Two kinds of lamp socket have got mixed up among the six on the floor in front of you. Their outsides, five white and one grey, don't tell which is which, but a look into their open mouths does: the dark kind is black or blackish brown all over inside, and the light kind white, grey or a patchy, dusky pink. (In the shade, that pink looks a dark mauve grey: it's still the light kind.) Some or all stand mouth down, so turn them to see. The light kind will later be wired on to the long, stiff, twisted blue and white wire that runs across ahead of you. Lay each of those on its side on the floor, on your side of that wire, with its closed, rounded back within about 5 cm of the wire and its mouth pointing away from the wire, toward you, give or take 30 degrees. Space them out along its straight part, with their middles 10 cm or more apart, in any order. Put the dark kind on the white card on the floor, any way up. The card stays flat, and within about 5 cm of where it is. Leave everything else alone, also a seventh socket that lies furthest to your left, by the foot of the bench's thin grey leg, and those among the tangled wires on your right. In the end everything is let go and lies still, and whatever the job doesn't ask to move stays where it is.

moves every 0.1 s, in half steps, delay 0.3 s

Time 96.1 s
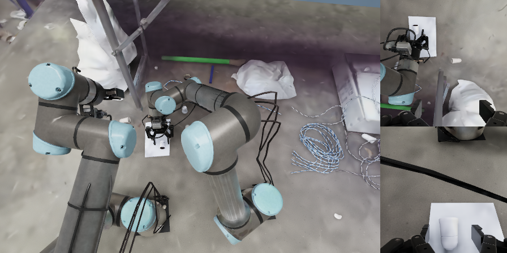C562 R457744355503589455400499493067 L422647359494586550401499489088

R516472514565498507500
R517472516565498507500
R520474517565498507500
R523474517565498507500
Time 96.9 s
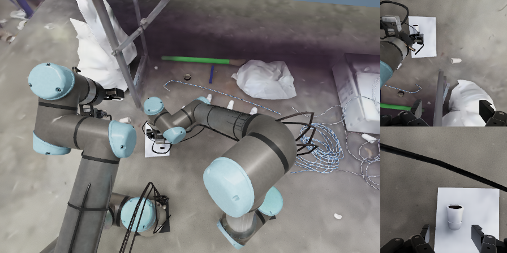C562 R460737358498600507401498490067 L422647359494586550401499489088

R525476516566498506500
R522478516566498506500
R518482513557498506500
R516486509549498503500
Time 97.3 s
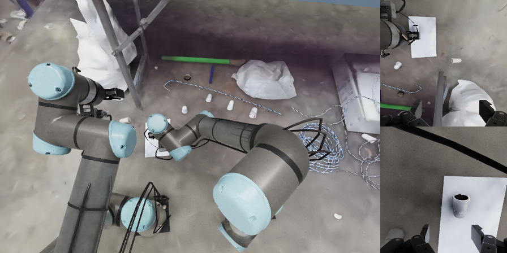C562 R463734361495594534401499489066 L422647359494586550401499489088

R512494505533500503500
R508498502521500500500
R504502500512500501500
R502504499
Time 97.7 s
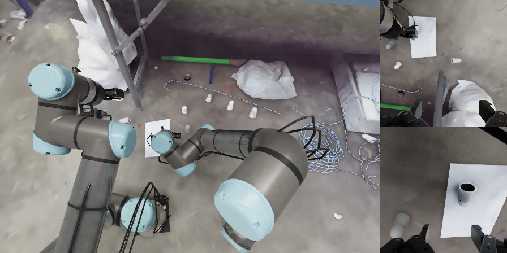C562 R465731362492583555401499488066 L422647359494586550401499489088

R502504499
R502504499
R502504499
R502504499
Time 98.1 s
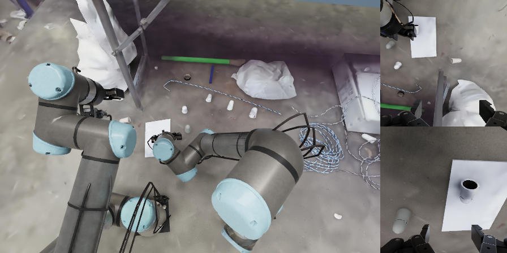C562 R465731362492580559401499488066 L422647359494586550401499489088

R505504504
R517508518503498501500
R535514536508498502500
R559518555516498505500
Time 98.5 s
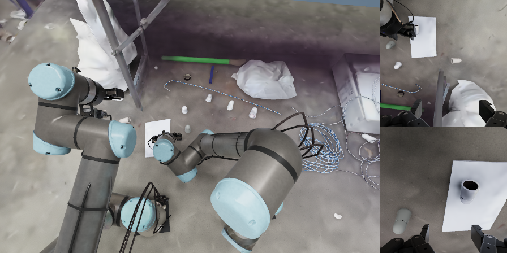C562 R466732362492580559401499488066 L422647359494586550401499489088

R583520567522498504500
R601516571527500504500
R613508569531500504500
R615500559530500502500
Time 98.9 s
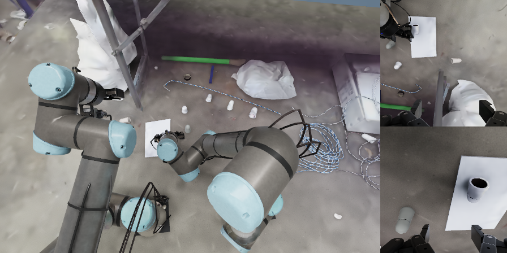C562 R470733367491577563401499487066 L422647359494586550401499489088

R606494546528500501500
R585492532522500499500
R558492519515502499500
R535494511509502500500
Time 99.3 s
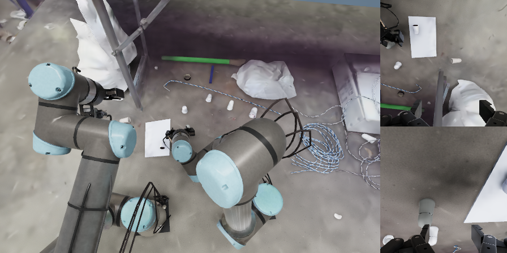C562 R483735375490569572401499486066 L422647359494586550401499489088

R517496507
R509498504
R504498503
hold
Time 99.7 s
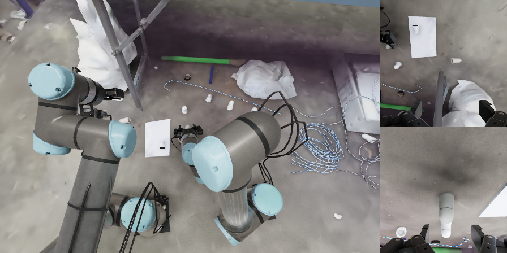C562 R490734377490565576401501487066 L422647359494586550401499489088

hold
hold
R500508504
R499518507
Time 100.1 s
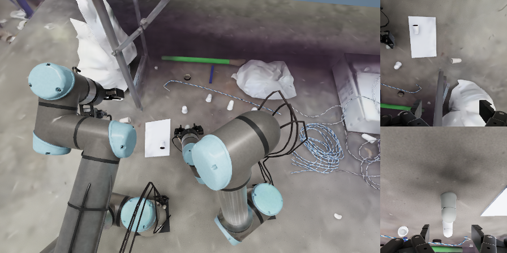C562 R491734377490564576401501487066 L422647359494586550401499489088

R498526510
R497530511
R497530511
R497528511
R496524509
R498522508
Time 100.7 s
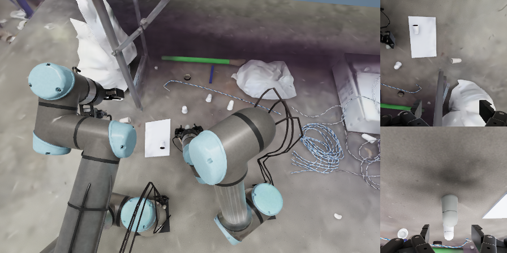C562 R491737378491564576401500487066 L422647359494586550401499489088

R497520506
R497518506
R497516506
R497516506
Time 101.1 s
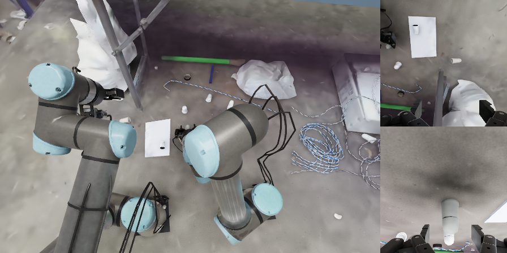C562 R491740379491564576401500487066 L422647359494586550401499489088

R497514506
R498514505
R497512504
R497512504
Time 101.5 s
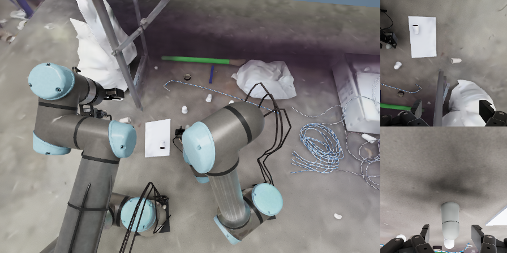C562 R490742380491564576401500487066 L422647359494586550401499489088

R497510504
R497510504
R497508504
R497508504
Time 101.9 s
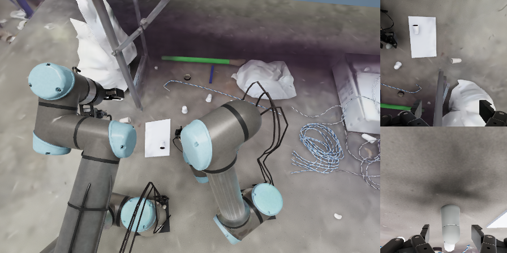C562 R490743380491564576401500487066 L422647359494586550401499489088

R497508504
R497508504
R497508504
R497508504
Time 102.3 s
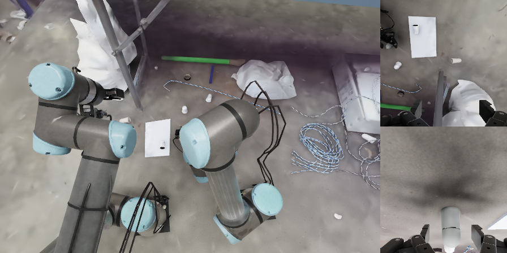C562 R490744381491564576401500487066 L422647359494586550401499489088

R497508504
R496508502
R496506502
R498504501
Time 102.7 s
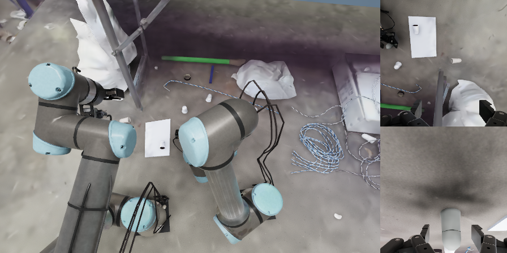C562 R490745381491564576401500487066 L422647359494586550401499489088

hold
hold
hold
hold
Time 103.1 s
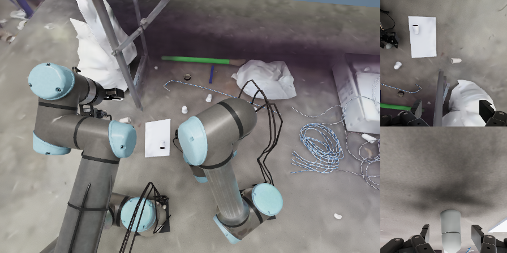C562 R490746381491564576401500487066 L422647359494586550401499489088

R498500501500498500460
R500500500500498500460
R500500500500500500460
hold
R500500500500500500460
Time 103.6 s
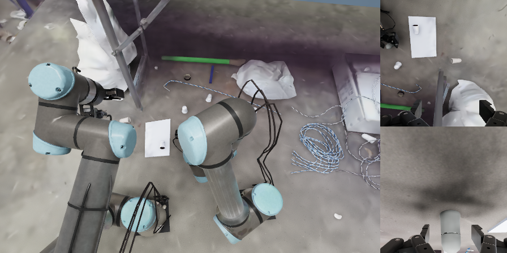C562 R490746381490564576401500487066 L422647359494586550401499489088

R500500500500500500462
R500500500500500500471
R500500500500500500471
R500490500500500500471
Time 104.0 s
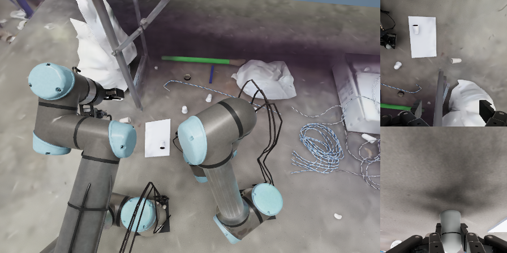C562 R490746381490564576401500487030 L422647359494586550401499489088

R500478500
R500478500
R500482500
R500488500
R500494500
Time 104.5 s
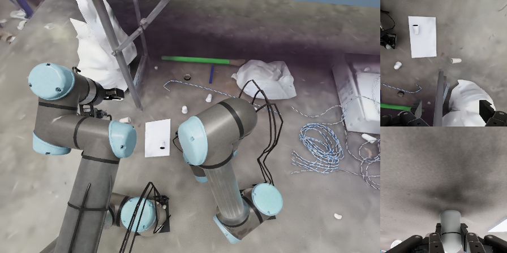C562 R490745381490564576401500487030 L422647359494586550401499489088

R500496500
hold
hold
hold
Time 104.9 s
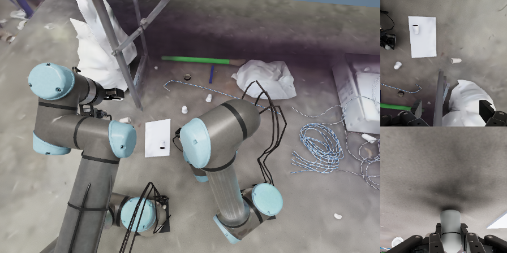C562 R490743381490564576401500487030 L422647359494586550401499489088

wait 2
R500498500496498497490
R500494500494498497490
R499488498481492490490
R501482497469488485490
R499476498459484479490
R499472498453480475490
R498468501450478474490
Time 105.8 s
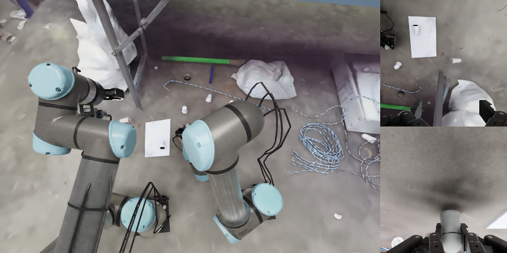C562 R490742381490568573401502485030 L422647359494586550401499489088

R498466501447478474490
R496466505447478474490
R494466506445478473490
R493466508445476473490
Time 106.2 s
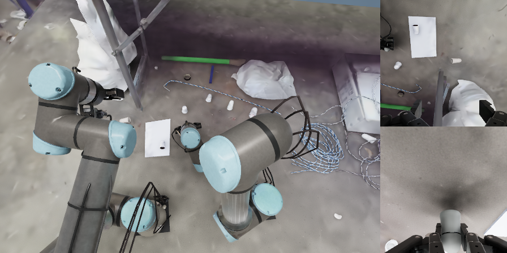C562 R490739381493582557403509476030 L422647359494586550401499489088

R491468509445476473490
R490468512445476473490
R489470513447476472490
R488470515447478472490
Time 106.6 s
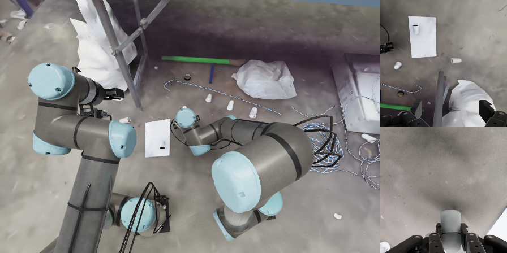C562 R489736382499593536408513464030 L422647359494586550401499489088

R486474516447478472490
R487476518445478473490
R485476519445476473490
R485478519445476473490
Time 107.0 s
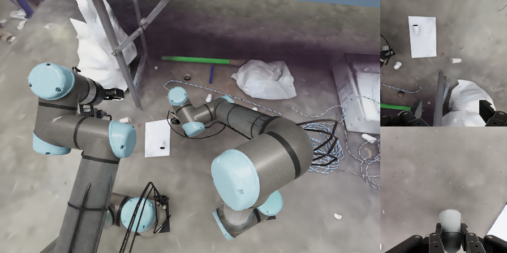C562 R488732384508599515413514452030 L422647359494586550401499489088

R485478519445476473490
R485478519445476473490
R485478519447476472490
R485480519447476472490
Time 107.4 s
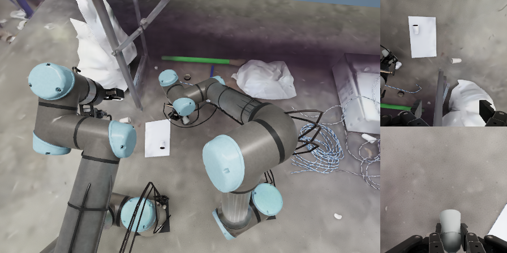C562 R486729386519598493420511441030 L422647359494586550401499489088

R486482516447476472490
R488486515452480473490
R490490512458482477490
R493496508471488484490
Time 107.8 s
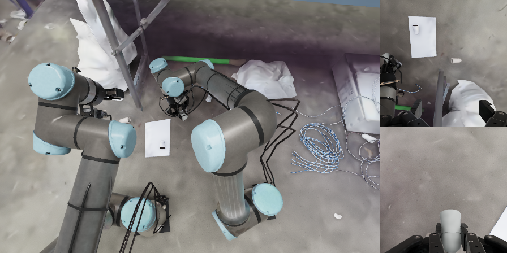C562 R484727388531591474427506432030 L422647359494586550401499489088

R496498505481492490490
R497502504490496494490
R496504502495498498490
R496504502
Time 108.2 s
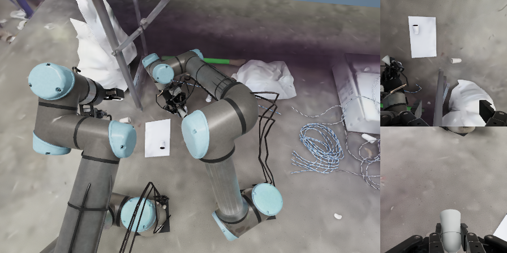C562 R484725389541583463432501427030 L422647359494586550401499489088

R496504502
R496504502
R498504501
hold
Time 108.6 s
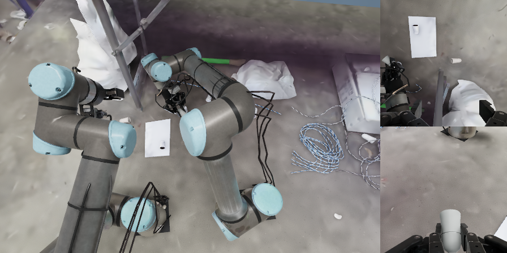C562 R483725389542582461433500426030 L422647359494586550401499489088

hold
hold
hold
hold
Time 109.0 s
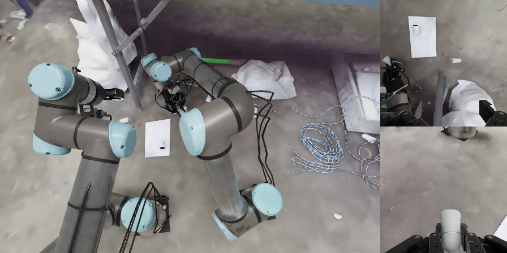C562 R483726390542582461433500426030 L422647359494586550401499489088

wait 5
R496502497500504500490
R485512490501516502490
R468530478502534504490
R446548467502554504490
R427564457500574504490
R410574450496590502490
R398576448493600499490
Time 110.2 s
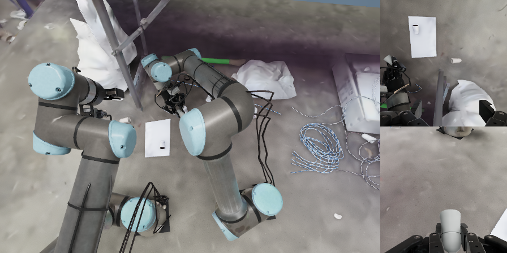C562 R481727388538583458427499432030 L422647359494586550401499489088

R390572450487604498490
R391566456485602497490
R397556464482594496490
R413544472483582493490
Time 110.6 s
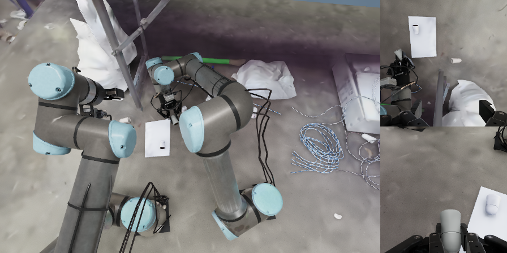C562 R470735382519582447407498463030 L422647359494586550401499489088

R433532481486562494490
R455522488489540497490
R474514493492524498490
R487510498495512498490
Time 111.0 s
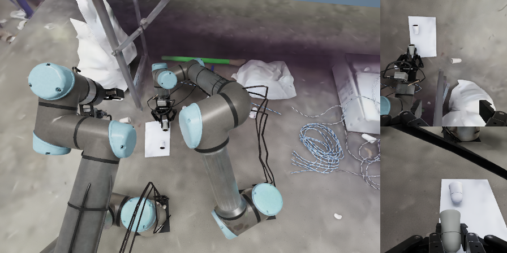C562 R458741377499578438400499501030 L422647359494586550401499489088

R495506498497506499490
R497506499
R500504500
R500504500
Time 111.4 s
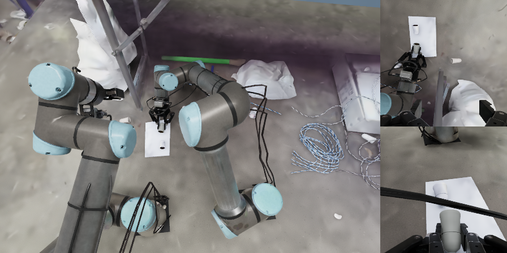C562 R455743376493577436401500510030 L422647359494586550401499489088

hold
hold
hold
R500504500
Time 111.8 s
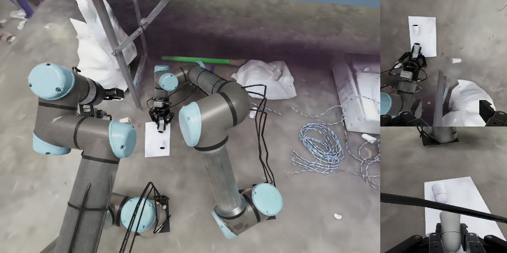C562 R455743376493576436401500511030 L422647359494586550401499489088

R500506500
R500508500
R500508500
R500508500
R500508500
R500508500
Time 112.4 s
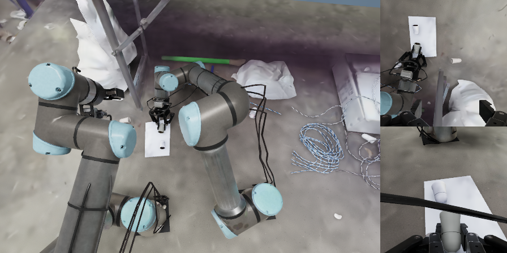C562 R455744376493576436401500511030 L422647359494586550401499489088

R500508500
R500508500
R500508500
R500508500
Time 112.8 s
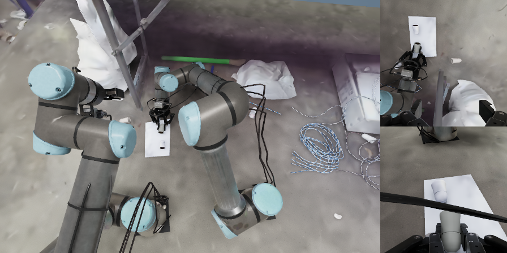C562 R455745376493576436401500511030 L422647359494586550401499489088

R500508500
R500508500
R500506500
R500506500
